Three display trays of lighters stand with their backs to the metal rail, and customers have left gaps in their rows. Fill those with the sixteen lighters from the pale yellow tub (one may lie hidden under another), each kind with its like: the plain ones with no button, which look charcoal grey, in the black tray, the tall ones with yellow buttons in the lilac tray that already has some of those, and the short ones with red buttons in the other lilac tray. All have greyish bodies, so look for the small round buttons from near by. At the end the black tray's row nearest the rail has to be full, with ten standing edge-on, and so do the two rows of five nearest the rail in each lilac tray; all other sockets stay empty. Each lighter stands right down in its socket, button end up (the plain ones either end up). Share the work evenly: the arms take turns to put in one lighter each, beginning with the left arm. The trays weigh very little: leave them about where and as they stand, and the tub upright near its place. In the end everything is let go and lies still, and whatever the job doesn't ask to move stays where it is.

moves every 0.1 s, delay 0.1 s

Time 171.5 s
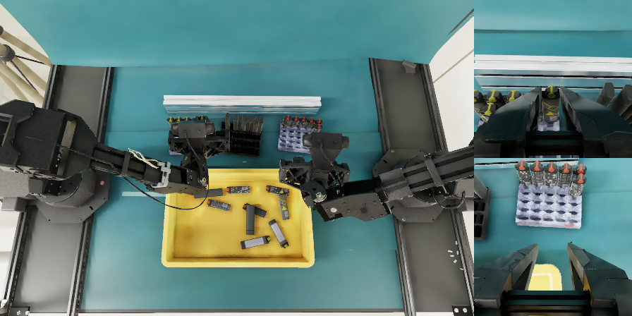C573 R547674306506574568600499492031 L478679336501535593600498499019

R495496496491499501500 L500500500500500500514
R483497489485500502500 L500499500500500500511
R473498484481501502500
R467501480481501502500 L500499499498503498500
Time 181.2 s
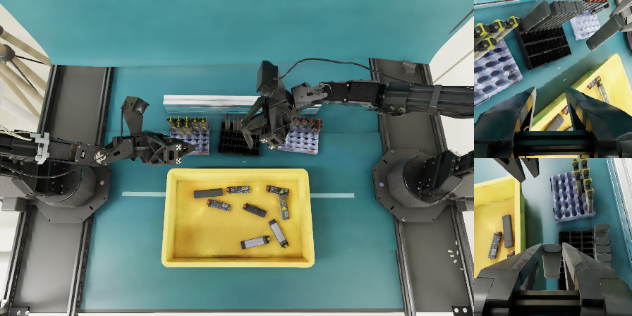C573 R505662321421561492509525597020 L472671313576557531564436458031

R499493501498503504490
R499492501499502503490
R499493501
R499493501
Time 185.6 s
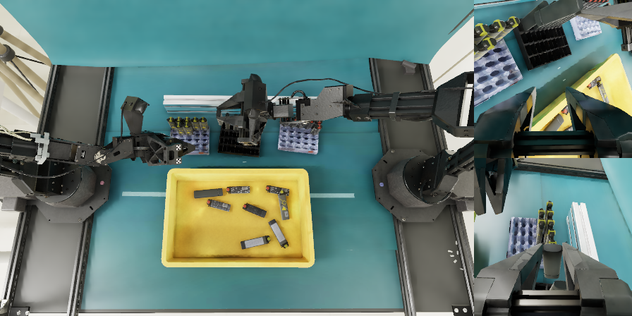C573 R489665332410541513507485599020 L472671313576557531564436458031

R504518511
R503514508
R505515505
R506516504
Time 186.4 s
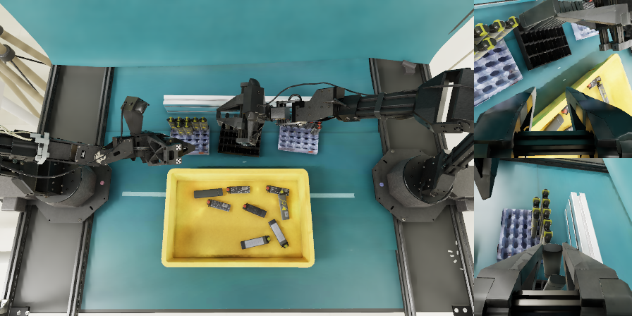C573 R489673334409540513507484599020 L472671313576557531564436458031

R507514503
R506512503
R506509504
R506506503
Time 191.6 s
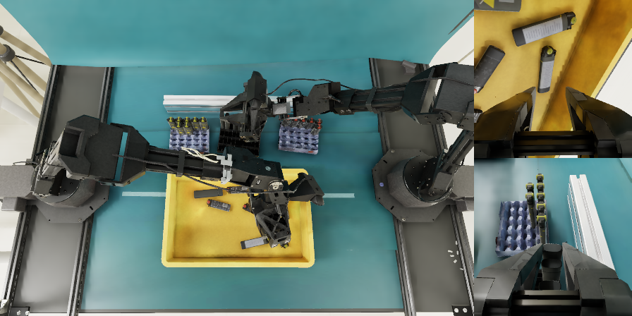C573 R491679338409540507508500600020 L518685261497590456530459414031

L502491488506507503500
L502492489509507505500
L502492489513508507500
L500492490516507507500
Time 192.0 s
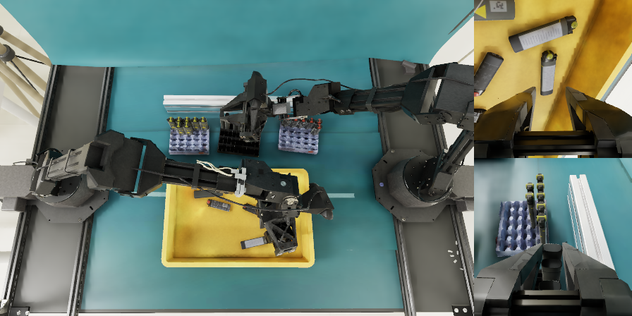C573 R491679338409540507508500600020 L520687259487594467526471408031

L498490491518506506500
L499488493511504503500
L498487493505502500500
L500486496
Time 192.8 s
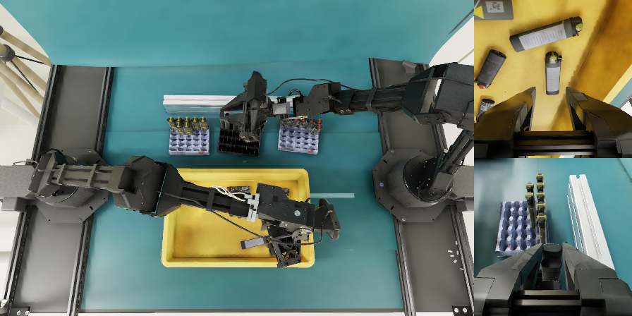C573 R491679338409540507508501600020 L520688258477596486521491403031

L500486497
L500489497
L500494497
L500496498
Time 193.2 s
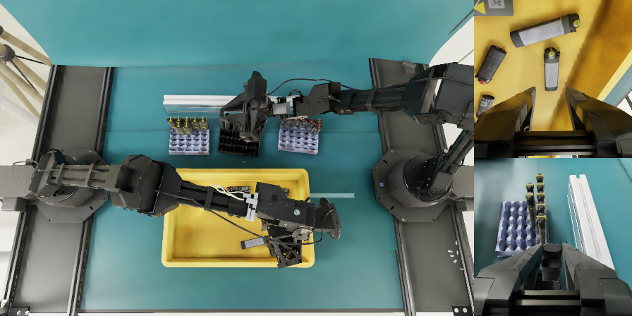C573 R491679338409540507508501600020 L520685257479597485522490403031

L500498499
hold
hold
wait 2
R500500500500500500514 L501507500498501500500
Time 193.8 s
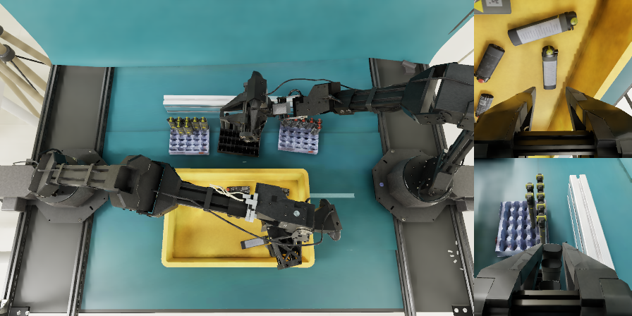C573 R491679338409540507508501600020 L520685257478597485521490403031

R500499500500500500513 L502515499497501499500
R500499500500500500509 L501514500
R500498500 L500508502
R504492499 L503518501
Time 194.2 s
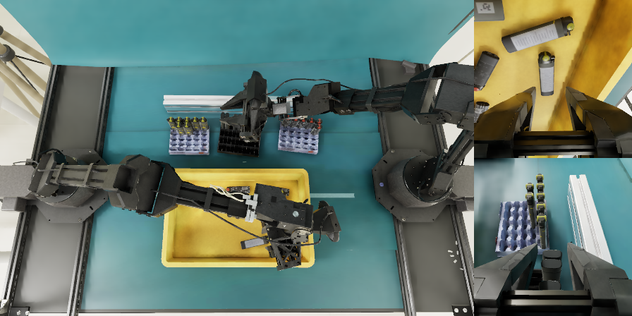C573 R491679338409540507508501600031 L521688256480596483521487403031

R507486499 L507532501
R510480498 L508545501
R509483498 L506541501
R517480495 L503528502
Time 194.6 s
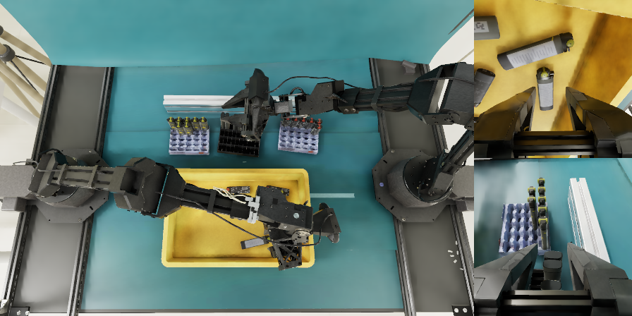C573 R492675337409540507508501600031 L523696255481597483520487403031

R526476490 L501518503
R531470488 L500514503
R535473487 L499514503
R537477485 L499514503
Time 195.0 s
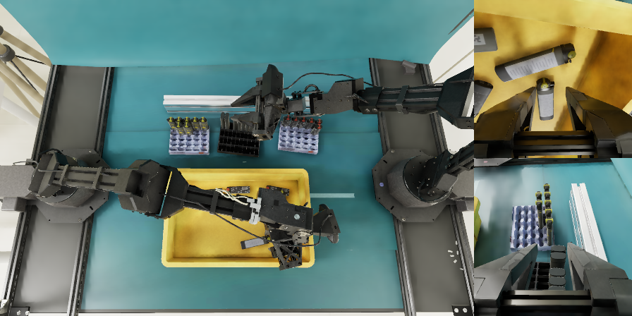C573 R501666334408540507508501600031 L523697255480597483520487403031

R535481485 L499510503
R525488489 L500506502
R522492491 L500503501
R521495491 L499502502
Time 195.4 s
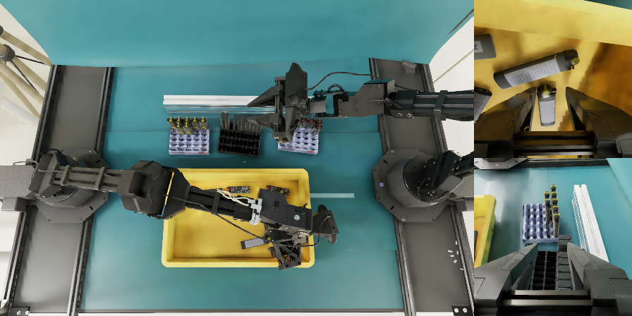C573 R510660330408539507508501600031 L523699255480596483520487403031

R520496492 L499503502
R517497493 L499503502
R515498495 L499503502
R513499495 L499503502
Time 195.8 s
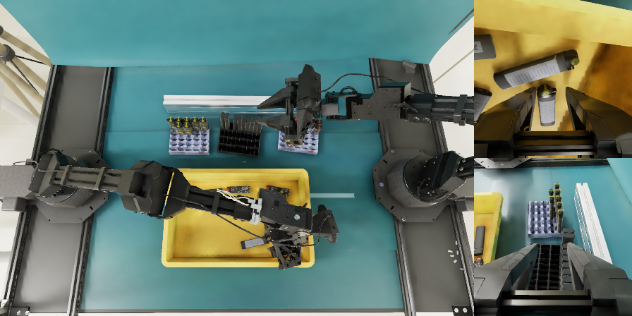C573 R514657328408539507508500600031 L523699255480596483520487403031

R512501496 L499502501
R511502496 L499502501
R511502496 L499502501
R511501496 L499502501
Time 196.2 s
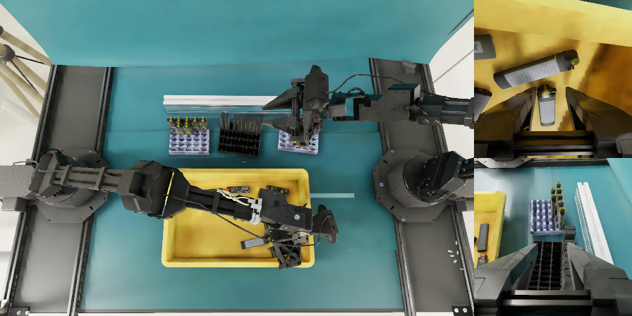C573 R517656326408539507508500600031 L523699255480596483520487403031

R508503498 L499502501
R506504499 L499502501
R505505500 L499502501
R504505500 L499502501
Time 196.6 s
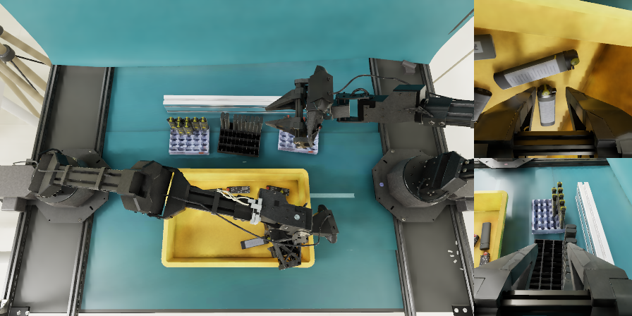C573 R519655326408539507508500600031 L523699255480596482520487403031

R504504500 L499502501
R503505500 L499502501
R502504500 L499502501
R501503500 L499502501
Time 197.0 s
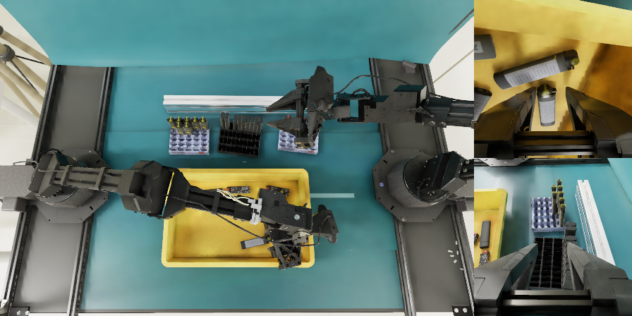C573 R519656326408539507508500600031 L523699255480596482520487403031

L499502501
L499502501
L499502501
L499502501
L499502501
L499503501
L499504501
L499504501
L499503501
L500503501500500500476
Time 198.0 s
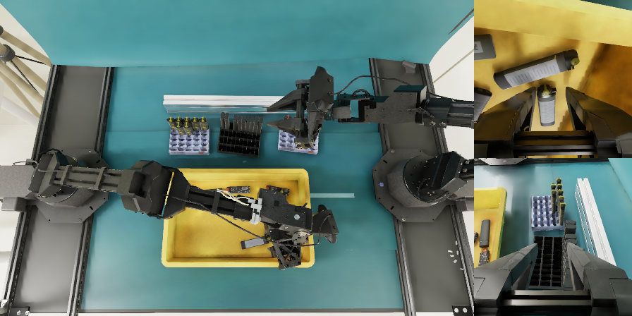C573 R519656326409540508508501600031 L523699255480596482520487403031

L500503501500500500476
L499503499500500501486
L498503498500501500489
L499502498500501500489
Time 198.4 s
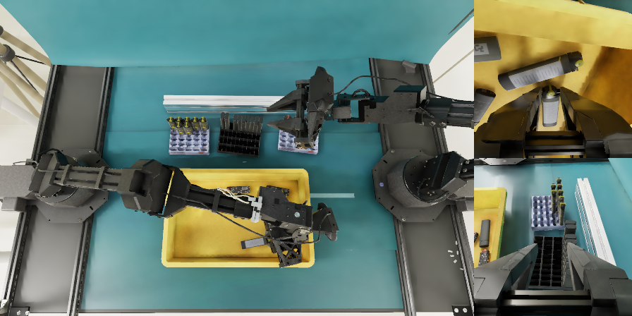C573 R520656326409540508508500600031 L523699256480596482521486403019

L499502498500501500489
L498503498
L498503498
L499502498
L499502498
L498503498
L498503498
L498503498
L499502498
L499502498
L498503498
L498503498
L498503498
L499502498
L499502498
L498503498
L498490498
L498478498
L496466500504496497490
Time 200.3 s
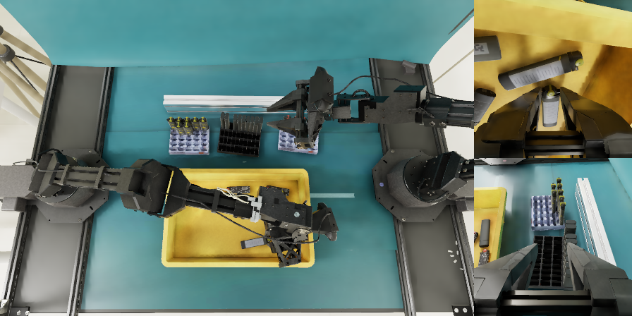C573 R520656326409540508508501600031 L523699256479596482520486403019

L496460502507490493490
L490451506510487489490
L482446508511487488490
L472449513511487487490
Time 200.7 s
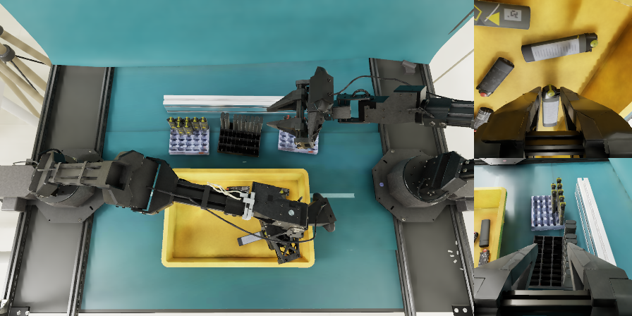C573 R520656326409540508508501600031 L520690261485598490532495405019

L466453518511487487490
L466459521510488488490
L467466520509490490490
L469472518508491491490
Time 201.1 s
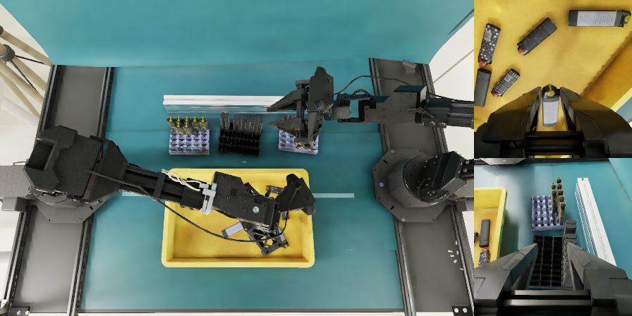C573 R520656326409540508508501600031 L509678268498600502547503412019

L469475518508491492490
L468477519508491492490
L468478519508492492490
L468480520509491491490
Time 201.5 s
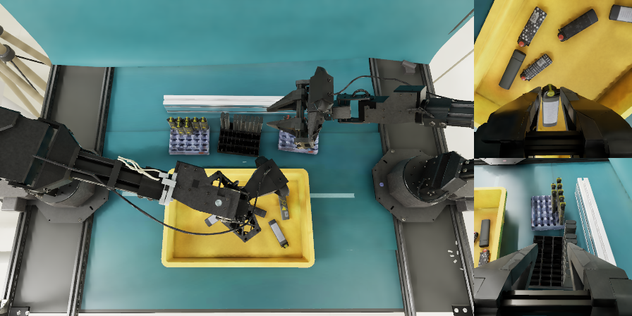C573 R520656326409540508508501600031 L496671277505599514559508420019

L468482520509491492490
L469484520509492492490
L469486521509491492490
L468488522509490492490
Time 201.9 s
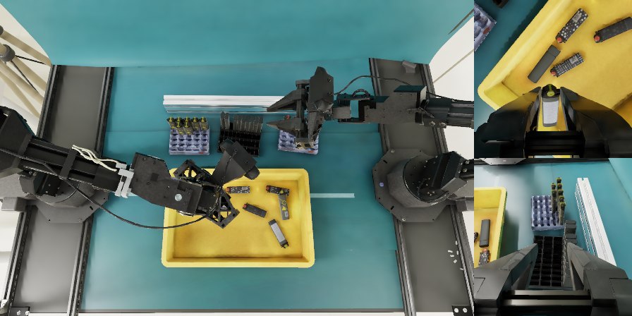C573 R520656326409540508508501600031 L486666284511596524568510428019

L473489518508491493490
L473491519510490492490
L471493522511489492490
L478495515509493494490
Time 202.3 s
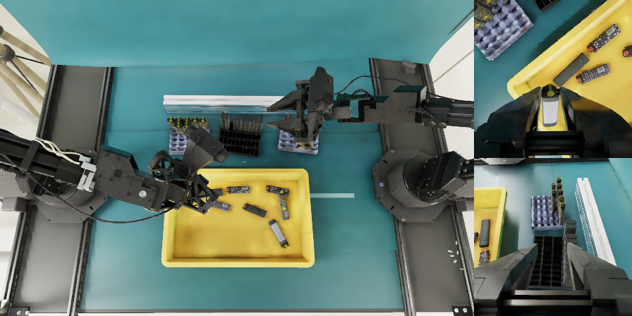C573 R520656326409540508508501600031 L475663292516592536579510439019

L480496515509492494490
L479497516510490493490
L484497512509492494490
L486499511509492494490
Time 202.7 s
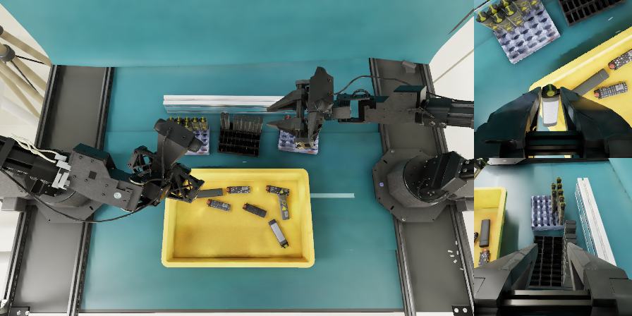C573 R520656326409540508508501600031 L467662298518586548587508452019

L487500511510491494490
L488500510509492495490
L491501509510492495490
L493501508510492495490
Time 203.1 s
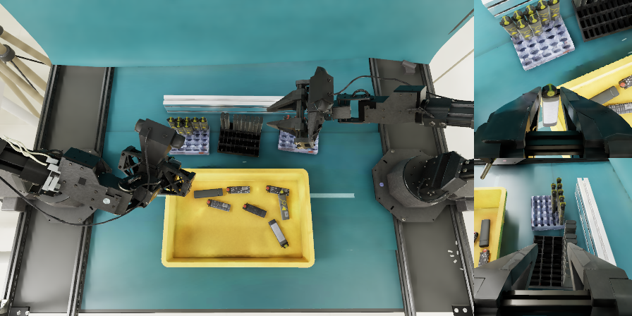C573 R520656326409540508508501600031 L463662302518580558593505463019

L494502506509492495490
L496502504507495498490
L497504504509493497490
L496506505512489495490
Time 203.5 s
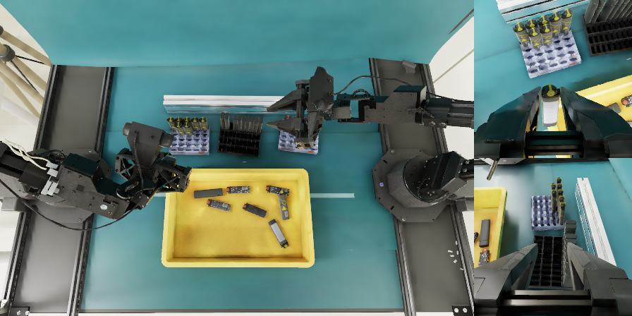C573 R520656326409540508508501600031 L461662304517574565596501473019

L497505503510492496490
L498504502510492496490
L499503503512490495490
L499503501510493497490
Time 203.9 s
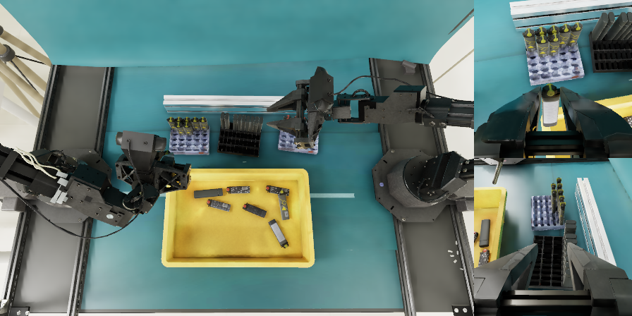C573 R520656326409540508508501600031 L460663305514567573599496485019

L500502499506498500490
L501501499503500501490
hold
hold
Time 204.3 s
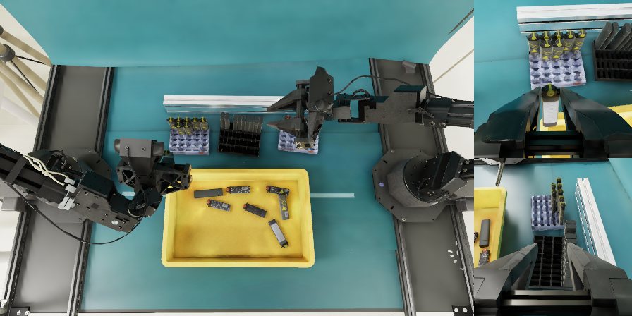C573 R520656326409540508508501600031 L460663306512563577599495489019

hold
hold
L502500498
L502499499
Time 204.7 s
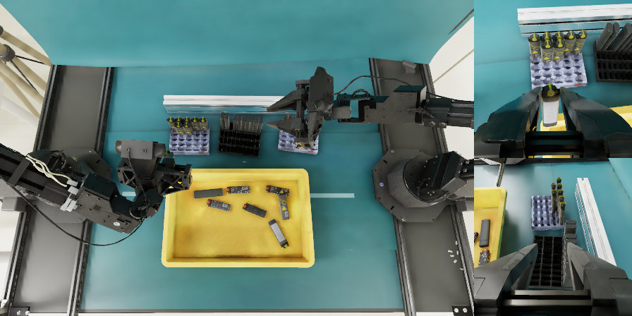C573 R520656326409540508508501600031 L460664306511562578599496488019

hold
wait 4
L496500510505495500490
L493500521509491501490
L491500529512488502490
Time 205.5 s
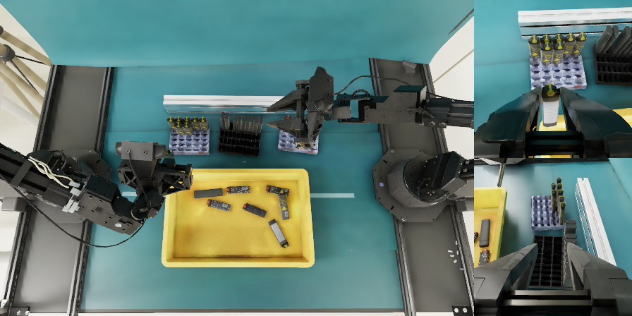C573 R520656326409540508508501600031 L460663307510559580599496491019

L489500533513486503490
L488504537517490502490
L487508540520494500490
L490511542520498501490
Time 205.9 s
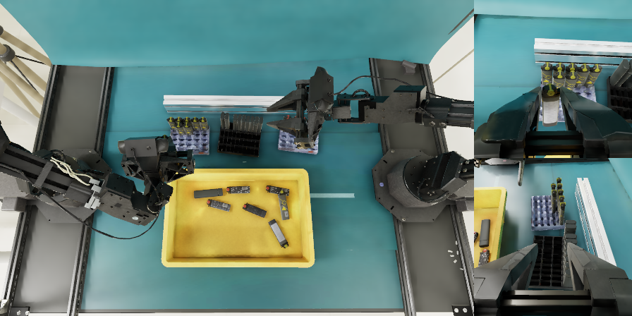C573 R520656326409540508508501600031 L458664317499544590600497502019

L492511540519499502490
L494510534515499502490
L495510523509499502490
L495511516504499501490
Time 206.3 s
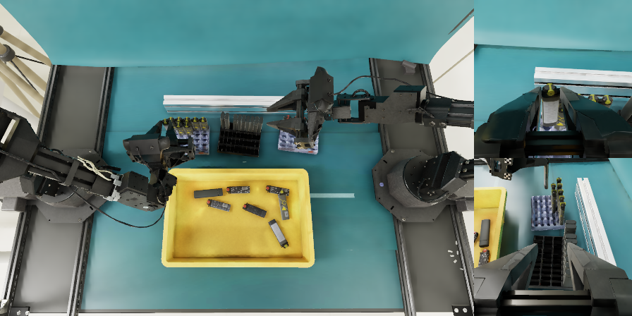C573 R520656326409540508508501600031 L457667328499525597600496502019

L496512509
L495513506
L495512505
L495512505
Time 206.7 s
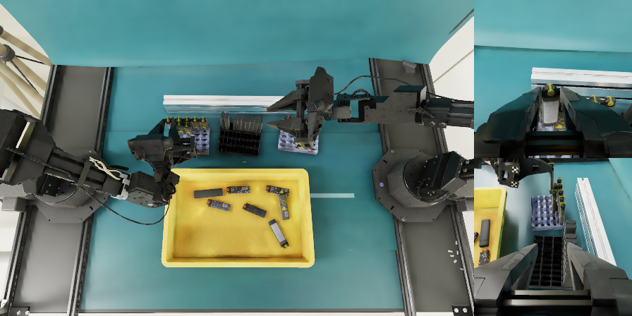C573 R520656326409540508508501600031 L457671330500523597600496501019

L494509505
L494508504
L494508504
L493509504
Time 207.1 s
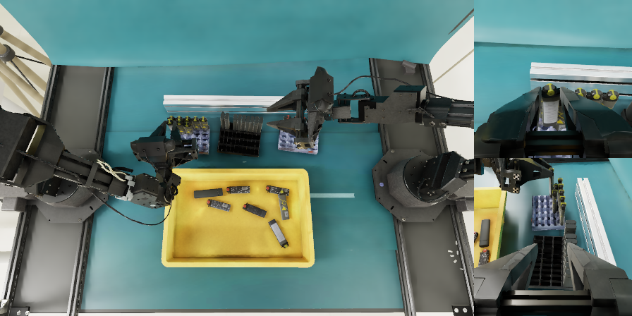C573 R520656326409540508508501600031 L458674330500523597600496501019

L493508504
L493504504
L493502504
L493501504
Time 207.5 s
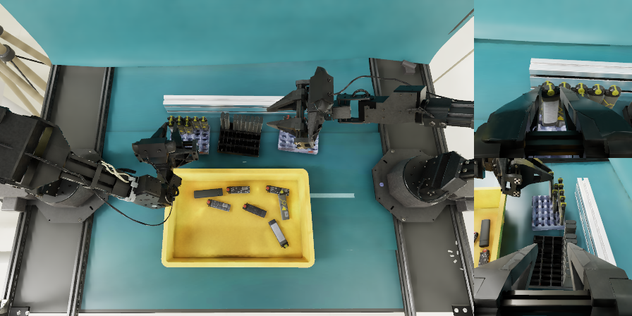C573 R520656326409540508508501600031 L458676330500523597600496501019

L493501504
L493501504
L494501504
L496501503
L498500502
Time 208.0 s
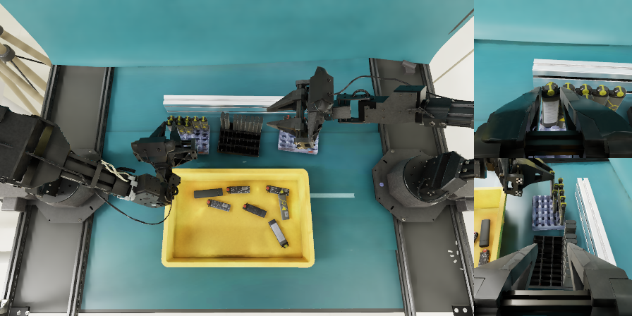C573 R520656326409540508508501600031 L457676331498522597600497502019

hold
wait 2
L500498500500505501490
L500497501500510501490
L502497500500513501490
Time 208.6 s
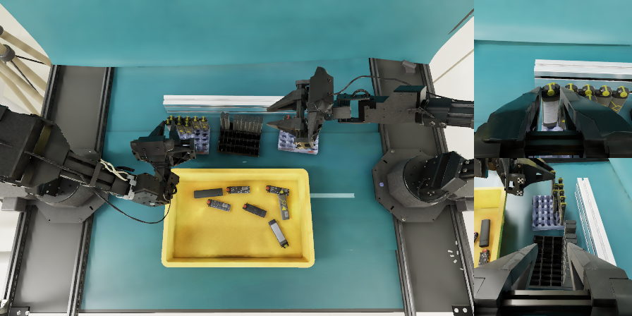C573 R520656326409540508508501600031 L456676332500523597600498500019

L503498500499514500490
L503499499499510500490
L503498498500505499490
L502498498
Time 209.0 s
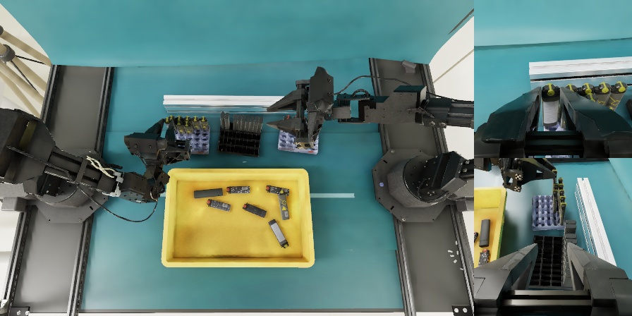C573 R520656326409540508508501600031 L456676332512523596599499488019

L503499498
L502499498
L502498498
L502499498
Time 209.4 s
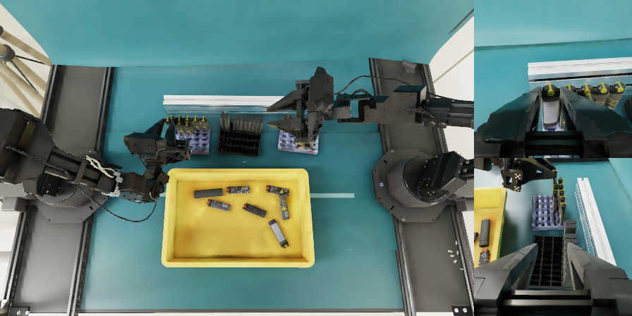C573 R520656326409540508508501600031 L456676332513523596599498487019

L502499498
L501499498
hold
hold
hold
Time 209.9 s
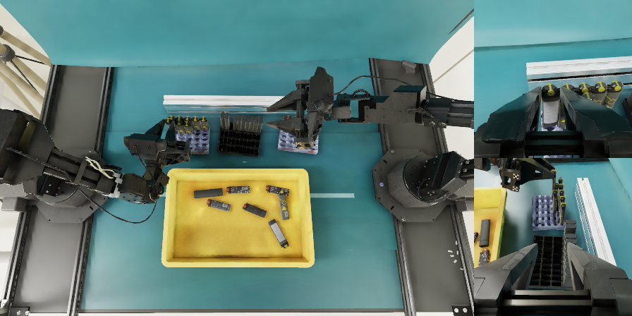C573 R520656326409540508508501600031 L456676332513523596599498487019

hold
L500502501
L500505501
L500507501
L500510501
L500511501
L500508501
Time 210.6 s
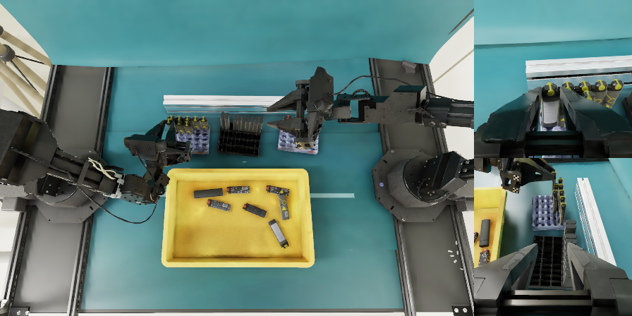C573 R520657326409540508508501600031 L456677332514523596599497487019

L500506501
L499504501
L499504501
L499504501
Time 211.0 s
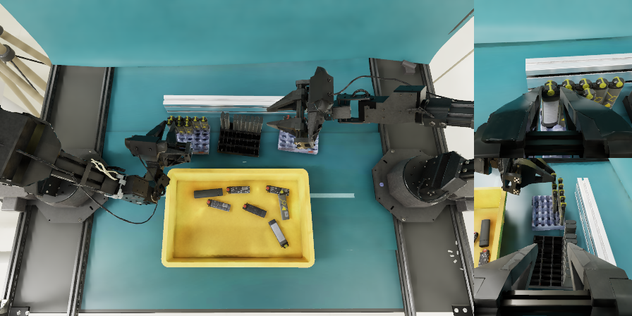C573 R520657326409540508508501600031 L456678332514523596599498487019

L499504501
L499503501
hold
hold
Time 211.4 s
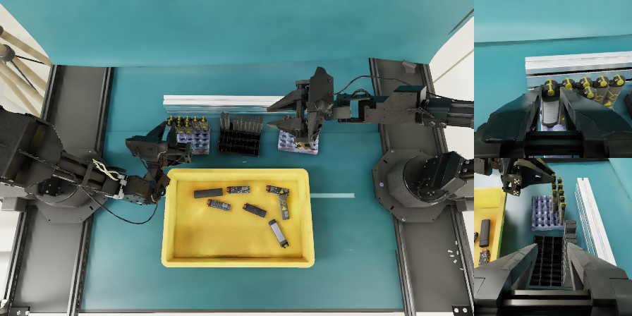C573 R520657326409540508508501600031 L456679332514523596599498486019

hold
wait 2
R500498500495499501500 L500499500500500500514
R500498498490498502500 L500499500500500500514
R499497497486496501500 L500499500500500500510
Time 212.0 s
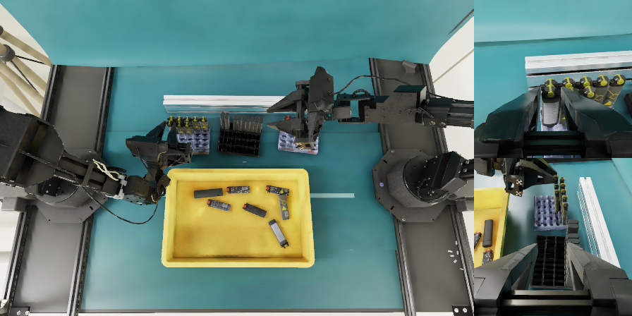C573 R520657325408540505508505600031 L456679332514523596599498486026

R497497495483494500500 L500499500
R495498492482492498500 L498490495
R494500490482491496500 L495482490
R494501489485491495500 L491472483
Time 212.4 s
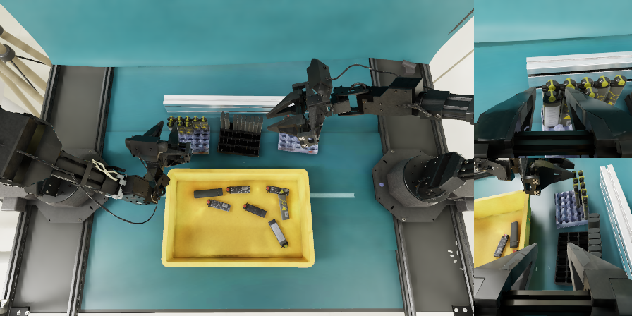C573 R519657321410541487501531595031 L455677331513523596599499487031

R494501490488491495500 L489468477
R495501492490493495500 L488470478
R495501492491493494500 L487470477
R495502491490493493500 L486470477
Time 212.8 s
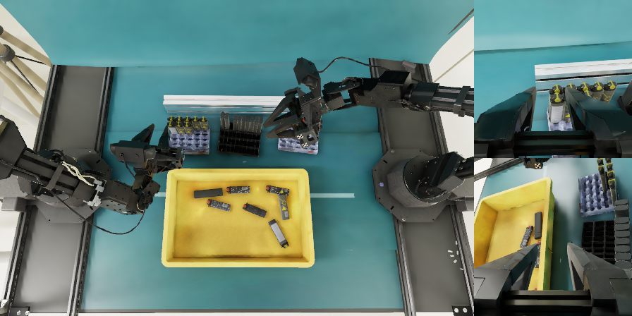C573 R518659317415545474496544590031 L452668324513523596599498487031

R495502492491493493500 L487472477
R494502491492493492500 L488472476
R494503490493493491500 L487470474
R494503490494493491500 L489472475
